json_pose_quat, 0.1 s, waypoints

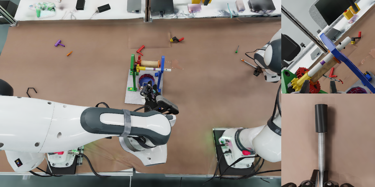R 490 -795 18, 43 -33 -84, -64 54 -54, 9. L 249 -13 302, 95 -3 -30, -23 -71 -66, 31. Camera -10 28 930, 33 2 -94, 0 -100 -3
{"right": {"position": [0.490, -0.795, 0.018], "rotation": [0.131, -0.409, 0.867, -0.251], "gripper": 0.009}, "left": {"position": [0.249, -0.013, 0.302], "rotation": [0.213, -0.744, 0.315, -0.550], "gripper": 0.031}}

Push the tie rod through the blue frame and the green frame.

{"right": {"position": [0.488, -0.793, 0.016], "rotation": [0.128, -0.406, 0.871, -0.246], "gripper": 0.024}, "left": {"position": [0.248, -0.014, 0.302], "rotation": [0.210, -0.744, 0.317, -0.549], "gripper": 0.030}}
